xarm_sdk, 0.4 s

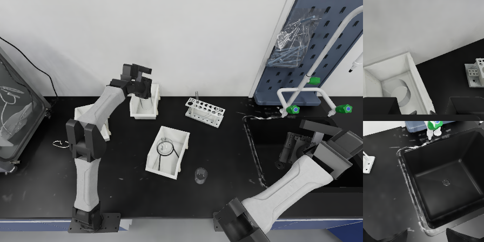R 160 -457 247, 66 -25 -71, -35 -94 0, 62. L 564 112 185, 71 -34 -62, -43 -90 0, 21. Camera -112 -64 812, 62 0 -78, -1 -100 0
right.set_servo_cartesian([160.1, -456.9, 246.6, 179.8, -44.9, -20.0])
right.set_gripper_position(716)
left.set_servo_cartesian([564.0, 111.9, 184.9, -179.7, -51.8, -25.8])
left.set_gripper_position(236)

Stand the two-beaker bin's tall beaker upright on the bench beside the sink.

right.set_servo_cartesian([159.9, -456.7, 246.4, 179.8, -44.9, -20.1])
right.set_gripper_position(712)
left.set_servo_cartesian([620.8, 132.7, 165.9, -179.7, -57.8, -27.9])
left.set_gripper_position(246)
